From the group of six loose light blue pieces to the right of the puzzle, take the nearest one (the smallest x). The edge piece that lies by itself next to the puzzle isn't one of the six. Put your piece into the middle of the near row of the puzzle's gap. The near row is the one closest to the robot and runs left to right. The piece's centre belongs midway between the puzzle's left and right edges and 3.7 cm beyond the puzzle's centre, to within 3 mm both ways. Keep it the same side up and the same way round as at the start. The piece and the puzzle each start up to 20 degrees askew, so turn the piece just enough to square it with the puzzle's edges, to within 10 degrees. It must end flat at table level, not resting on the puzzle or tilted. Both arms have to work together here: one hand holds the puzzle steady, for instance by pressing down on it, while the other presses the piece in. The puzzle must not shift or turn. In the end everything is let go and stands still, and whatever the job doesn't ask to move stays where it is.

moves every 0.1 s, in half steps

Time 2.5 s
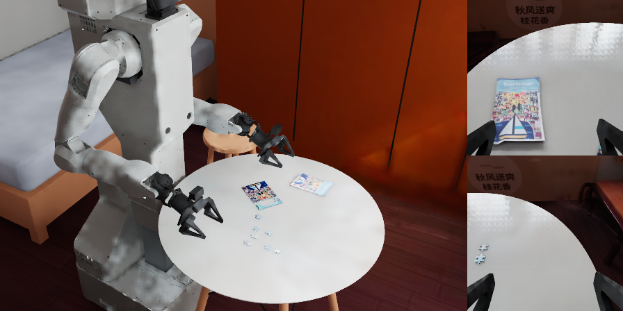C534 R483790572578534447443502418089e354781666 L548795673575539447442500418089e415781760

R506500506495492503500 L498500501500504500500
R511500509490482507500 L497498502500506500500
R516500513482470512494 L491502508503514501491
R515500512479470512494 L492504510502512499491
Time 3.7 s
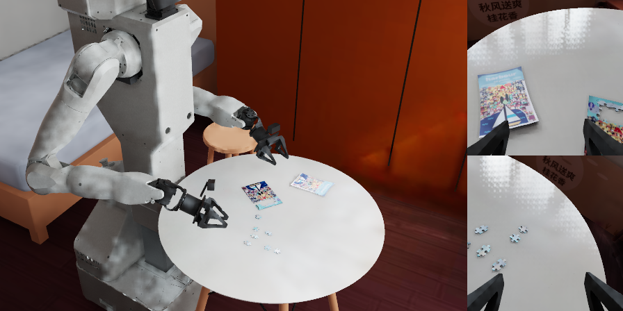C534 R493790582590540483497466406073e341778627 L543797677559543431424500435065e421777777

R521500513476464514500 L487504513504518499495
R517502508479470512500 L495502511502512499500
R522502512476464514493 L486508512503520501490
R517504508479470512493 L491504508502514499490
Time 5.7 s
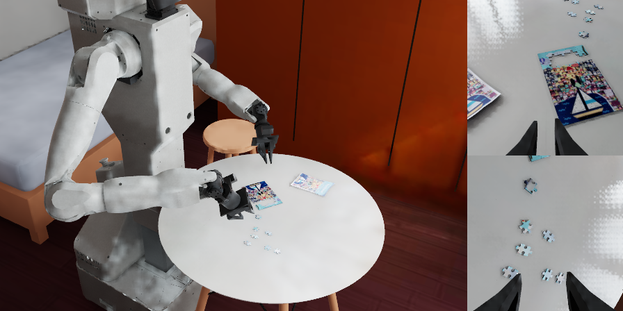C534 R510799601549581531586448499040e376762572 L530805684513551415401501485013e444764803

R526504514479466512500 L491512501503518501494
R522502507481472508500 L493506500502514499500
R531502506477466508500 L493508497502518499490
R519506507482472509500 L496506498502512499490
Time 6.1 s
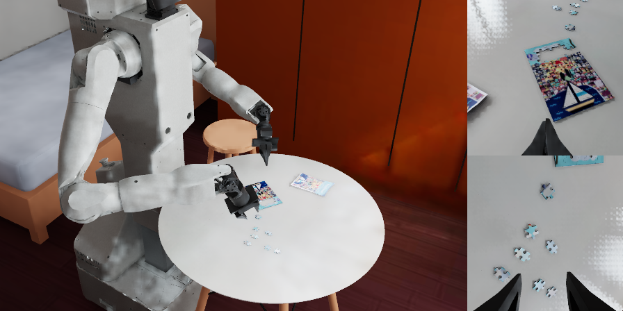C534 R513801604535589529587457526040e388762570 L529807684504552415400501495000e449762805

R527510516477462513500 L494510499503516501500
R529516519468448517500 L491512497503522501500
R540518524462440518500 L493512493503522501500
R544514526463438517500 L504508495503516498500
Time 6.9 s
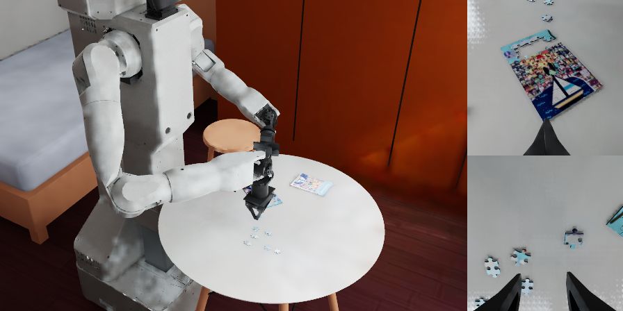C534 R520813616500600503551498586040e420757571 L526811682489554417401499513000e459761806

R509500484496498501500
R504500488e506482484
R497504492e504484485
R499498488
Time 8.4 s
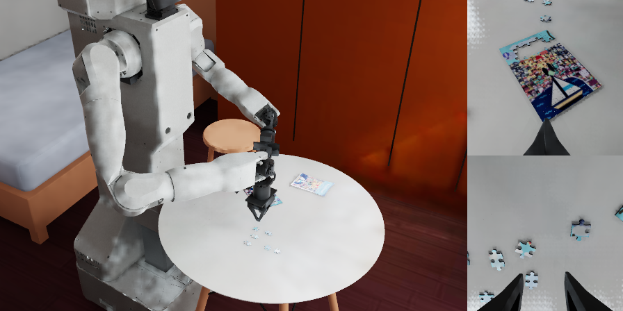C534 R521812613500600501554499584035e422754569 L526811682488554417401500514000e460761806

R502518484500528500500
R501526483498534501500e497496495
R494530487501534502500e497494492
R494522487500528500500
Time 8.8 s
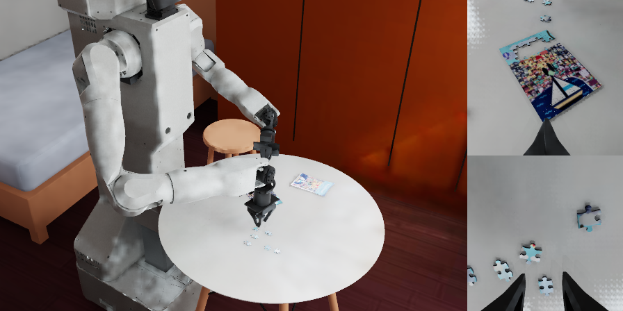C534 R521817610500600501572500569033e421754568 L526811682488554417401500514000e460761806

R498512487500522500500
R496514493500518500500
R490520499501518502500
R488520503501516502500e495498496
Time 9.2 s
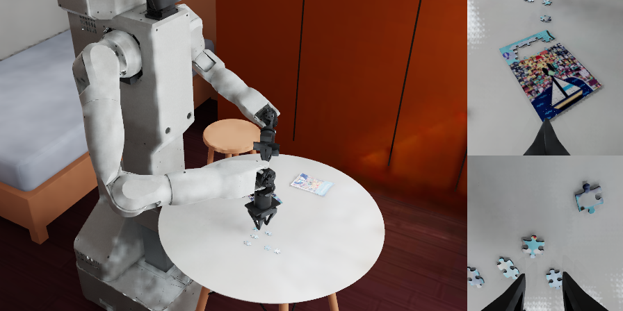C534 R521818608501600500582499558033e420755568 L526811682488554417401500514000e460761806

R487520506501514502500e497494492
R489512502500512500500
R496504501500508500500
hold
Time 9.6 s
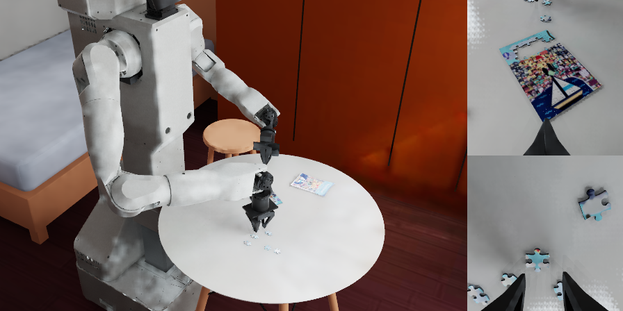C534 R520821608500600500585500552033e420754568 L526811682488554417401500514000e460761806

R497504502
R498502504
R498502504
R499502503
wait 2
R494502506
R489506509
R483512511
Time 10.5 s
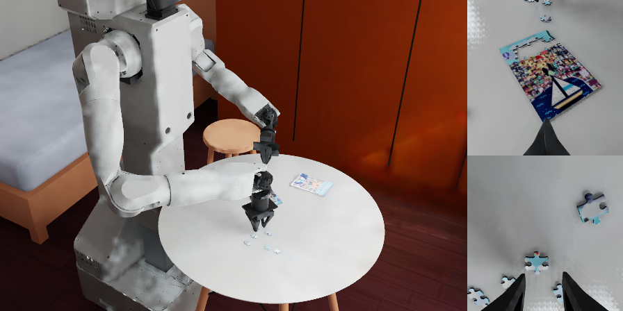C534 R519821609500600501586499551033e419754568 L526811682488554417401500514000e460761806

R484512506
R486512500
R487514499e495490489
R487514499e497490488
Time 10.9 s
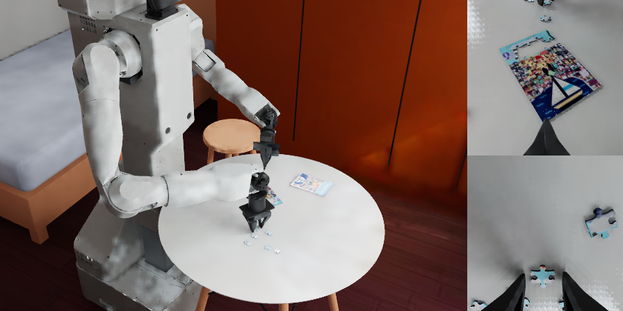C534 R517822610501600501586499551033e418755567 L526811682488554417401500514000e460761806

R483520499e495490489
R486512497
R489508495
R492510496
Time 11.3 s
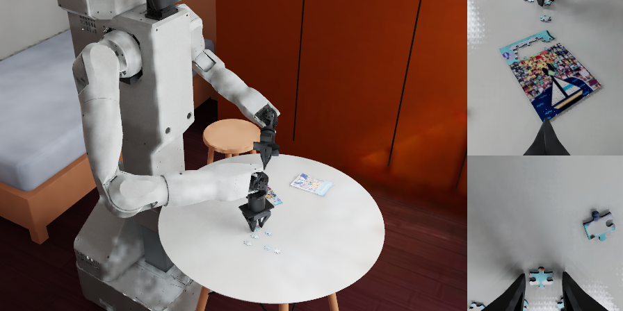C534 R517822610502600501586498552033e418753566 L526811682488554417401500514000e460761806

R492510496
R500500500500500500500
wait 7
R499502498500500500495
R499502498500500500495
R499502498500500500492
R501500502500500500492
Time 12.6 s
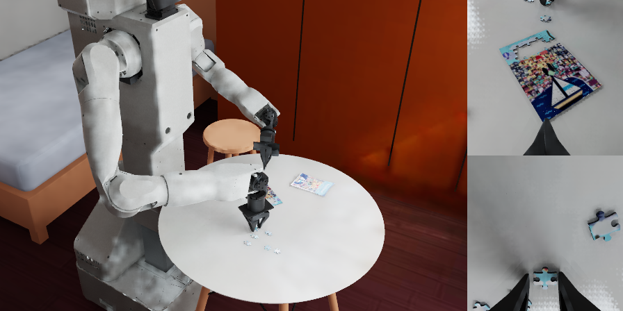C534 R516822610501600501586499551024e418753566 L526811682488554417401500514000e460761806

R501502502500500500492
R505500504501500497492
R508500504501500497492
R506500506502500496492
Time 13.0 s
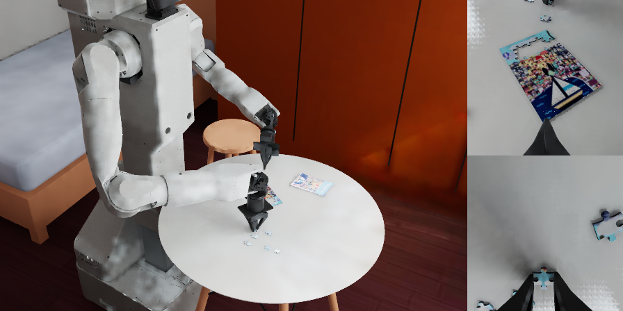C534 R516822609500600500586500551018e418753566 L526811682488554417401500514000e460761806

R505500504501500497495
R507500503501500497495
R505500504501500497506
R505500504
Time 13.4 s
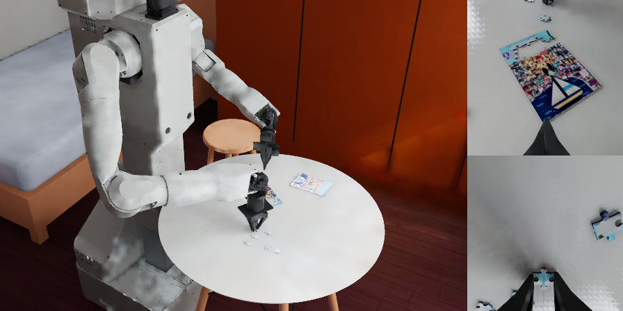C534 R516822610501600500586499551018e418753566 L526811682488554417401500514000e460761806

R507498503
R505498504
R500500500500500500500
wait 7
R504488502 L501502497
R509476506 L498502494
R519466521500502500500 L499504488
R530458538500504500500 L501506483
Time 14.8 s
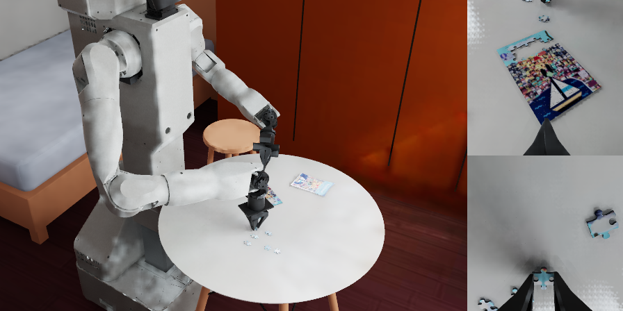C534 R517821611499600500587501549018e420753567 L526812681487554417401500515000e460762805

R538464561502504499500 L502508477
R543470572502504499500e560496522 L503510476
R528482549e545488511 L502506484
R528484542499502498500 L503506486
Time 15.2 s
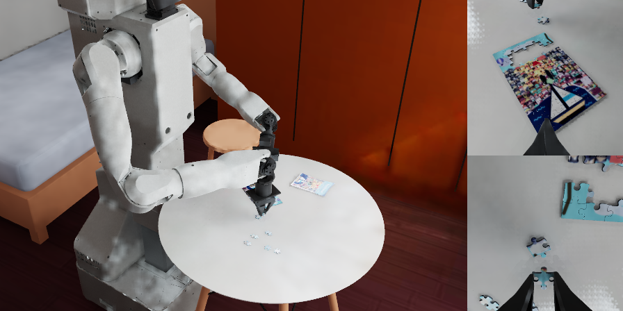C534 R523816623500600501588499548018e429753571 L525813677487554417401500515000e461764802

R530492549497506499500 L501510483
R522496541 L503508486
R523494557502502499500 L503506486
R519500554e540494521 L503512486
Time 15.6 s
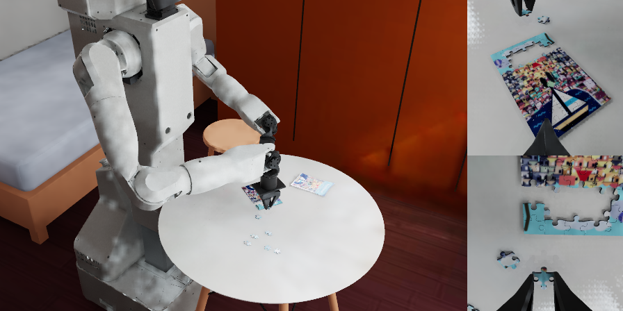C534 R528816632501600501590499544018e435754575 L525815675487554417401500515000e461766800

R513502537e535486510 L504508488
R513498534500502500500 L502506492
R522492529 L501508494
R517496529500504500500 L502510496
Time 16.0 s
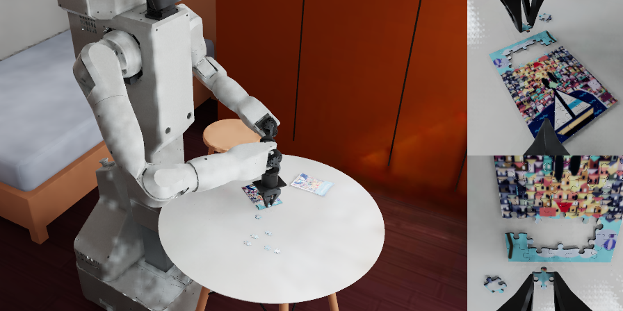C534 R529818638500600500591500542018e439753578 L525817674487554417401500515000e462767799

R509500532 L502508496
R505502526e521490506 L503506498
R502502518e519486499 L502504499
R504498509498502501500 L502504499
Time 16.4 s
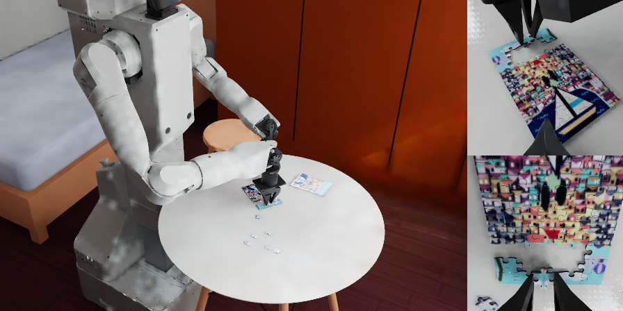C534 R529821643499600500591501542018e442753580 L525818674488555417401500515000e462767798

R509492506
R507494510 L502504499
R503498512
R502500511e512490499 L500502500
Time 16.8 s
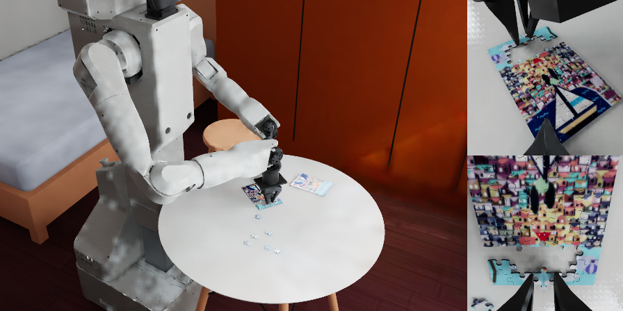C534 R530821645500600500591500541018e443753580 L525819674488555417401500515000e462767798

R501498509e512488497
R502494503
R504492502
R504494502
R503494501
R504492502
R504492502
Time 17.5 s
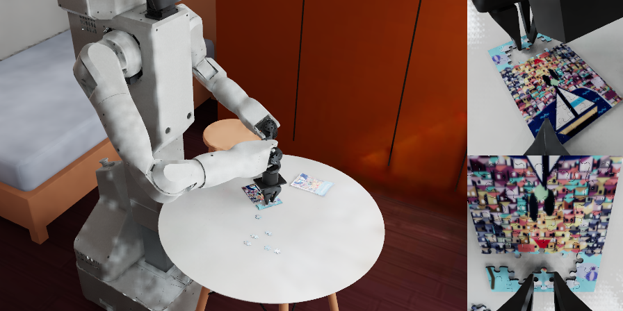C534 R530821645500600500591500541018e445752580 L526819674488554417401500514000e461767798

R501494502
R501496502
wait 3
L501502502
hold
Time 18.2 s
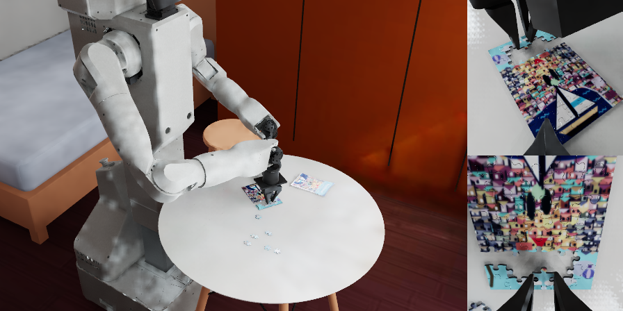C534 R530821645500600500591500541018e445751580 L526819674488554417401500514000e461767798

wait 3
L501504502
L501506502
L501508504
L499506503
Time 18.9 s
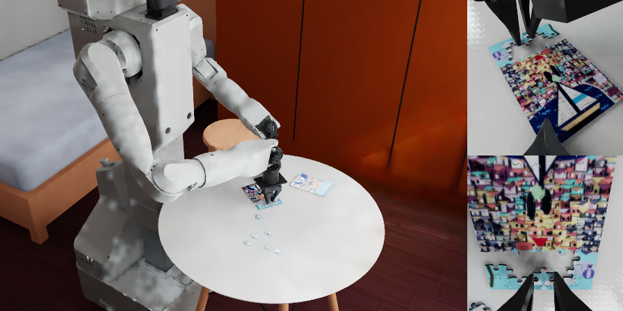C534 R530821645500600500591500541018e445751580 L526820674488554417401500514000e461767798

L499506503
L499506503
L499506503
L499506503
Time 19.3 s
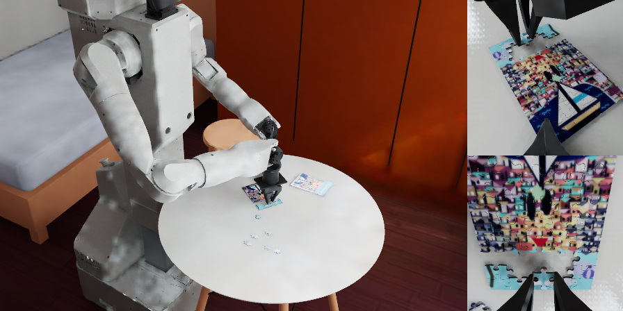C534 R530821645500600500591500541018e445751580 L526820674488554416401501515000e461767798

L499508503
L499508503
L501508504
L501510504
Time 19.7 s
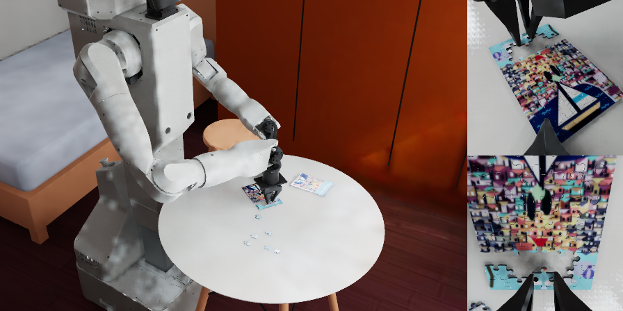C534 R530821645500600500591500541018e445751580 L526820674488553416401501515000e461767798

L501510504
L501510504
L501510504
L501512504
R499500503 L501510504
R498500504 L501510504
R497502509 L501510504
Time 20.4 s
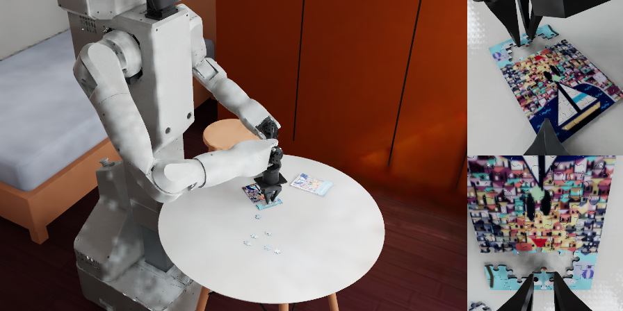C534 R530821646500600500591500541018e445751580 L526820674488553416401501515000e461768798

R497502509500498500500 L501510504
R495502511 L501510504
R494502509e507492496 L501510504
R496504505e506490494 L501512504
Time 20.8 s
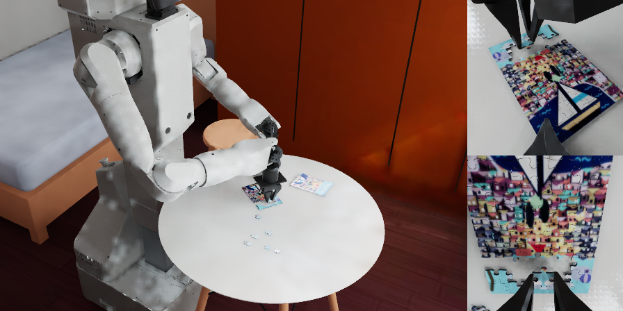C534 R529821647500600500591500541018e446751581 L526820674488553416401501515000e461768798

L501512504
L501512504
L502512506
L501510504
L501510504
L501512504
L501512504
L501512504
L501512504
R496502505500498500500 L501512504
R491508508 L501512504
R487512506 L502512506
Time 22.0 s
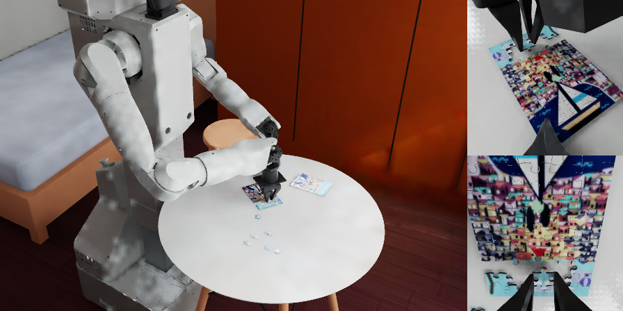C534 R529821648500600500591500542018e446750580 L526820674488553416401501515000e461768798

R484516506 L501512504
R484516501 L501510504
R484516498 L501510504
R489512498 L502512506
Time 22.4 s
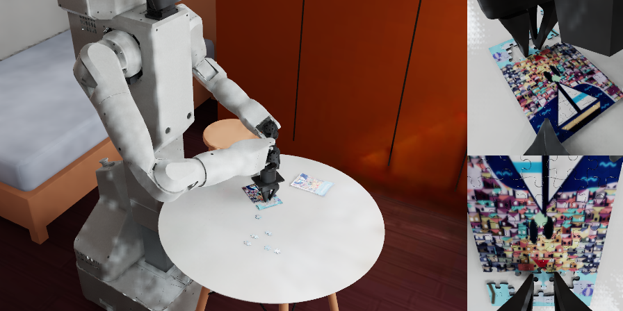C534 R528822649501600501591499542018e445751580 L526820674488553416401501515000e461768798

R489512495 L501512504
R489512495 L501512504
R489512495 L499512506
R500500500500500500500 L502512506
L500512507
L501510504
L501510504
L499512506
L502512506
L501510504
L501510504
L499510506
L501510504
L501510504
L501510504
R502498499 L501510504
R505494497 L501510504
R508490494 L499510506
R513486491 L499510506
R512484489 L501510504
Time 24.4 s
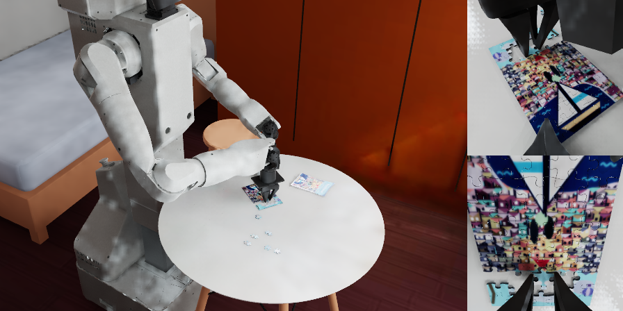C534 R528822649501600501591499542018e445751580 L526820674488553416401501515000e461768798

R512482485 L501512504
R510484486 L501512504
R506488487 L499510506
R501496490 L499512506
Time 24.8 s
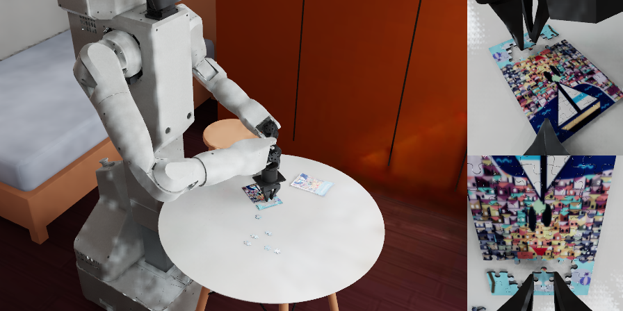C534 R529820647501600501591499542018e446750580 L526820674488553416401501515000e461768798

R501500494 L501510504
L499510506
L501512504
R503498498 L501512504
R503496498 L501510504
L500512507
L499512506
L501512504
L501510504
L500512507
L500512507
R500502500 L499512506
R500504500 L500512507
R498504501499498503500 L499512506
R498504501 L499512506
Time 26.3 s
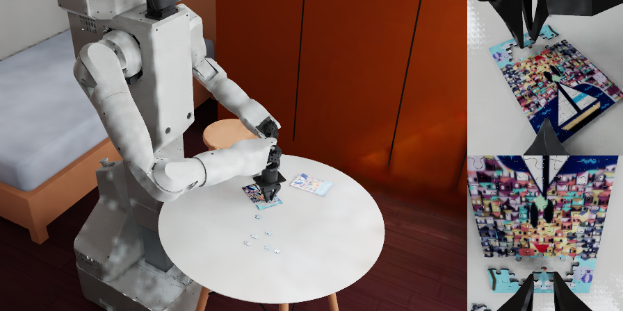C534 R529820647500600501591499542018e445750579 L526820674488553416401501515000e461768798

R499504503 L500512507
R499502503 L500512507
R501502504 L502512506
R499502503 L499512506
L499512506
L500512507
L500512507
L502512506
L500512507
L500512507
L500512507
L499512506
R498502504 L499512506
R494506506 L500512507
R489512505 L500512507
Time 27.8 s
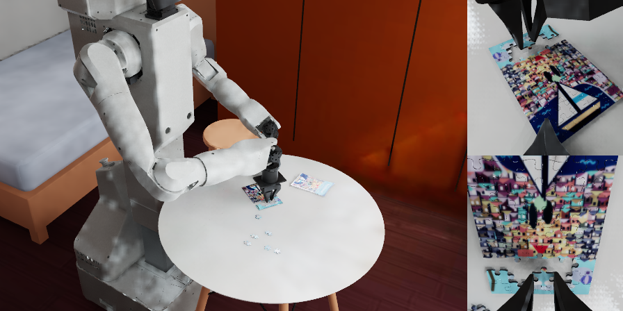C534 R529821647500600500590500543018e446750580 L526820674488553416401501515000e461768798

R485516503 L500512507
R486516500 L499512506
R488514501 L500512507
R493508497 L500512507
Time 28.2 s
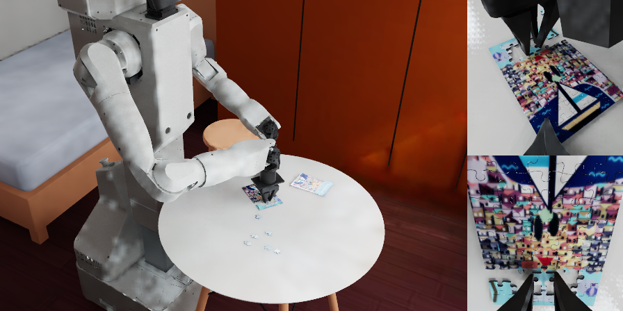C534 R528822648500600500590500543018e445751580 L526820674488553416401501515000e461768798

R492510496 L500512507
R492510496 L499512506
R492512496 L500512507
R500500500 L500512507
R500500500 L499512506
L500512507
L500512507
L500512507
L500512507
L500512507
L500512507
L500512507
L500512507
L500512507
L500512507
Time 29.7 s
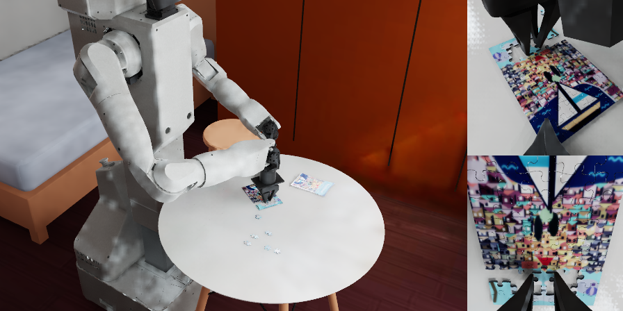C534 R528822648500600501590499543018e445751580 L526820674488553416401501515000e461768798

R500500500500500500514 L500512507
R500500500500500500513 L499512506
R499500498500500500508 L500512507
R497500499 L500514507
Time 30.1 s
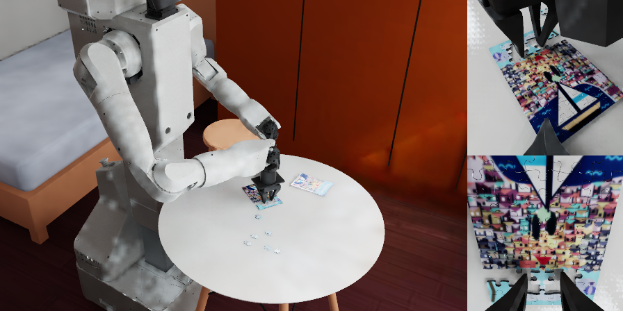C534 R528822648501600501590499543029e445751580 L526820674488553416401501515000e461768798

L500512507
L500512507
R503496501 L500512507
R508490497499500498500 L500512507
R516484494499500496500 L500512507
R519482492501500494500 L500512507
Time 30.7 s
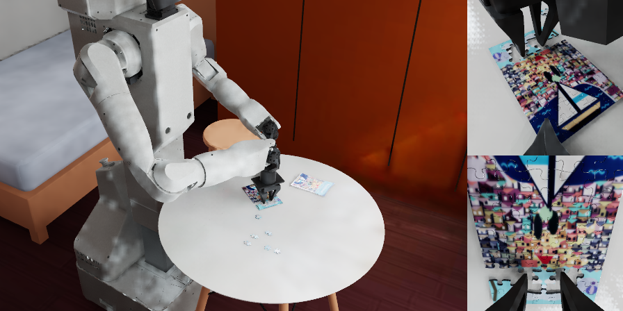C534 R528822648500600500590499543029e445751580 L526820674488553416401501515000e461768798

R521482491 L500512507
R516486492499502496500 L500512507
R513488494499502496477 L500512507
R509492496501500497477 L500512507
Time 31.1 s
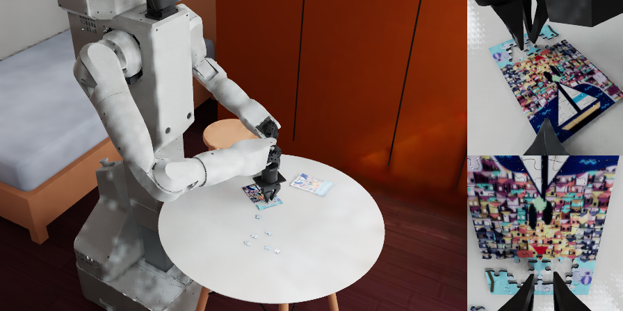C534 R529821647501600500590499543009e446750579 L526820674488553416401501515000e461768798

R509494496499500498489 L500512507
R509494496499500498505 L500512507
R509494499501500497506 L500512507
R508494497501500497506 L500512507
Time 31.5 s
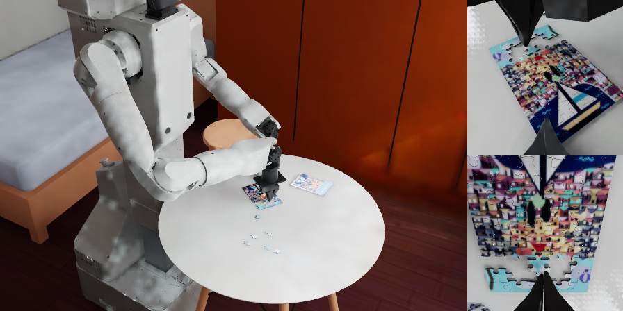C534 R530820647502600500590498543001e446750579 L526820674488553416401501515000e461768798

R504496499501500497505 L500512507
R504498499 L500512507
L499512506
L499512506
L500512507
R493502500501500504500 L499512506
R486510500500498507500 L499512506
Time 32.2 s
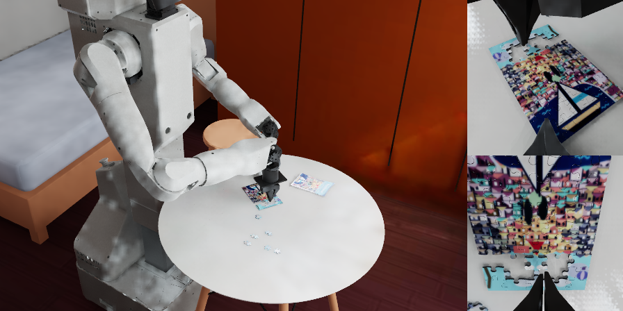C534 R530820647502600500590498543001e446750579 L526820674488553416401501515000e461768798

R483516504 L500512507
R483518507 L500512507
R484516506 L499512506
R482520502 L500512507
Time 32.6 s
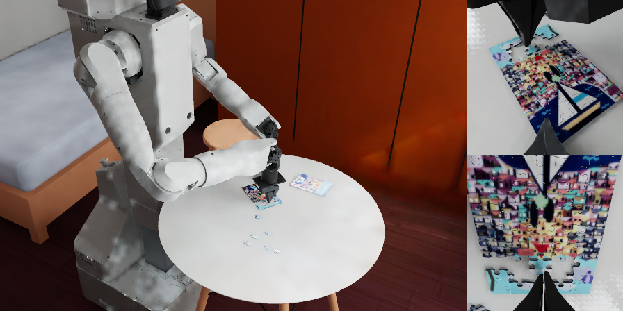C534 R529821646501600500590499543001e445750579 L526820674488553416401501515000e461768798

R484520501 L500512507
R489514502 L499512506
R489512505 L499512506
R487510509 L499510506
R484512513 L499512506
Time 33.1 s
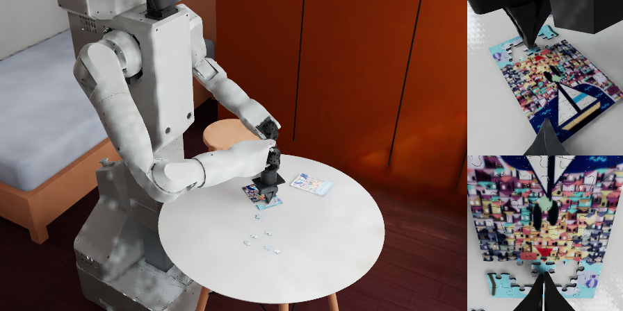C534 R529822646502600500590499543001e445750579 L526820674488552416401501515000e461768798

R484512516 L502512506
R484514516 L502510506
R482514517 L499512506
R483514514 L499512506
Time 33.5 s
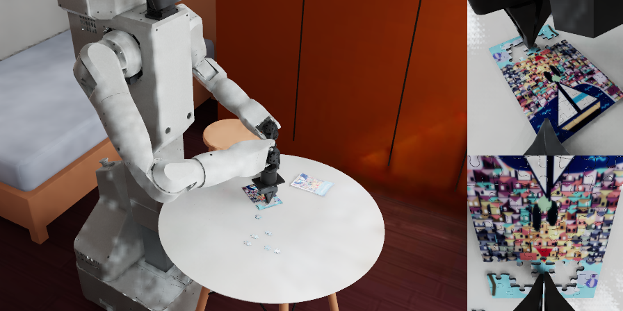C534 R529822646502600499591498542001e445751579 L526820674488552416401501515000e461768798

R483514514 L499512506
R483514511 L499512506
R483514511 L499512506
R500500500500500500500 L499510506
L499510506
L499512506
L500512507
L499512506
L499512506
L500512507
L499512506
L499512506
L499510506
L499512506
L500512507
R499500503 L500512507
R498500504 L499512506
R497500507 L499510506
R498500508 L499512506
R498500508 L501512504
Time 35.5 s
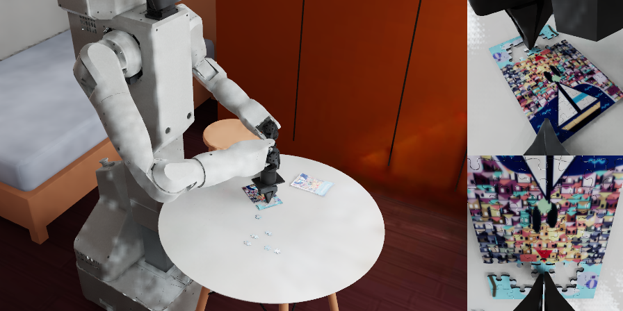C534 R529822647502600499591498542001e445751579 L526820674488553416401501515000e461768798

R497500509 L499512506
R497500507 L499510506
R499498506 L499510506
R499500506 L500512507
R499500506 L499512506
R500500500 L499512506
L499510506
L499512506
L500512507
L499510506
L499512506
L499512506
L499512506
L500512507
L499510506
L501510504
L499512506
R501496502 L499512506
R504490502 L499510506
R508484504 L499512506
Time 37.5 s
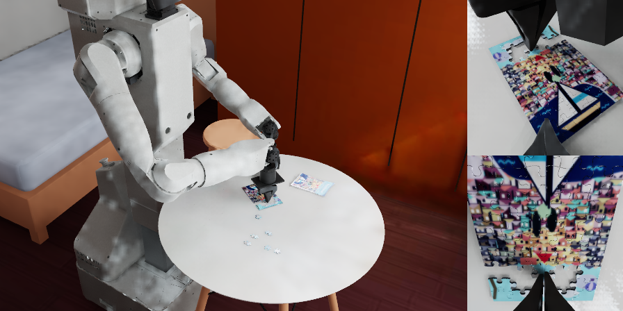C534 R528822648502600500591499542001e445751580 L526820674488553416401501515000e461768798

R511480505 L500512507
R517476503 L501506504
R517476501 L501502502
R527466489 L502496499
